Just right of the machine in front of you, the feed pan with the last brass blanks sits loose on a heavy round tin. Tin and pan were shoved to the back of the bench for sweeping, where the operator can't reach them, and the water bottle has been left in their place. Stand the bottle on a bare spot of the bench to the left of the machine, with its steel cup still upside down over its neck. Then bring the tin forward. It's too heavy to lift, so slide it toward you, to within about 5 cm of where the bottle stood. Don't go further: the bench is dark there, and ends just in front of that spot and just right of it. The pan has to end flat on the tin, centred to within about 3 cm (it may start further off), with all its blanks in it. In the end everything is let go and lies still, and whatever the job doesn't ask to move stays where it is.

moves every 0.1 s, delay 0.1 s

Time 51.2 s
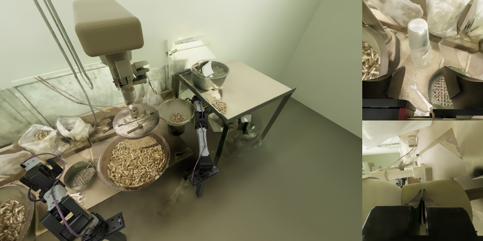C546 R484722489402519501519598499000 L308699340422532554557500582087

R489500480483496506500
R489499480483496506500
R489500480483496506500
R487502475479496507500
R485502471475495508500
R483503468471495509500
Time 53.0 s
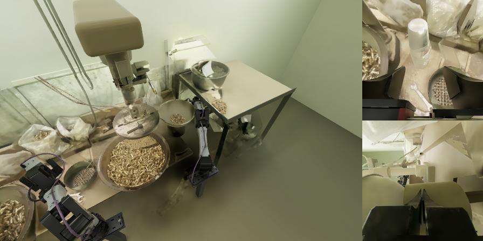C546 R485720486401513501513599502000 L308699340422532554557500582087

R464517429462488501500
R459517433463487500500
R465515440465488500500
R500500500500500500500
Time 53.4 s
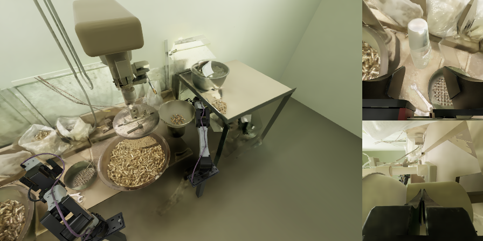C546 R486719485401511502511599502000 L308699340422532554557500582087

R500500500500500500500
R501498506504501499500
R499501503
hold
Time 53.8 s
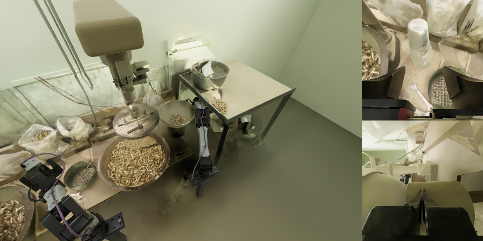C546 R485719484400510501510600500000 L308699340422532554557500582087

hold
hold
hold
hold
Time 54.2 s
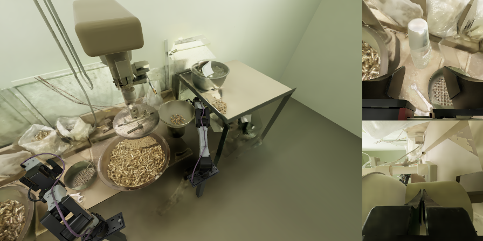C546 R485719484400510501510600501000 L308699340422532554557500582087

hold
hold
hold
hold
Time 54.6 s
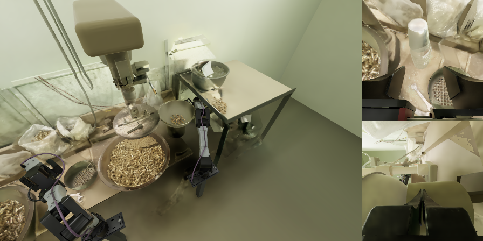C546 R485719484401510501510599501000 L308699340422532554557500582087

hold
hold
hold
R498507503
R497513506500499499500
